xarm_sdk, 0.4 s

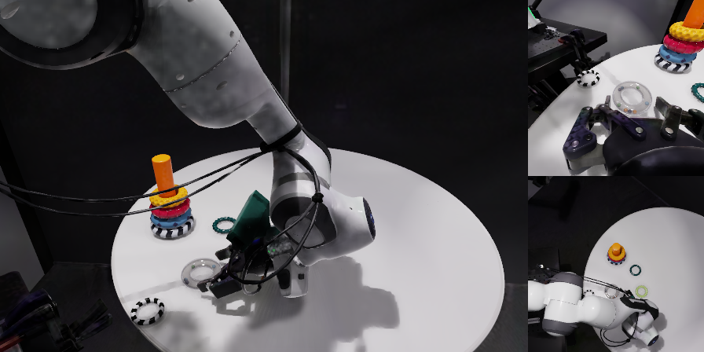R 469 -16 23, -45 72 -52, 85 53 -1, 88. Camera 184 -485 537, 60 64 -48, 72 -69 -1
arm.set_servo_cartesian([468.8, -15.6, 22.6, -178.9, -58.6, 120.8])
arm.set_gripper_position(845)

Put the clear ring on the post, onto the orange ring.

arm.set_servo_cartesian([468.2, -11.8, 24.4, -179.5, -58.2, 120.8])
arm.set_gripper_position(850)
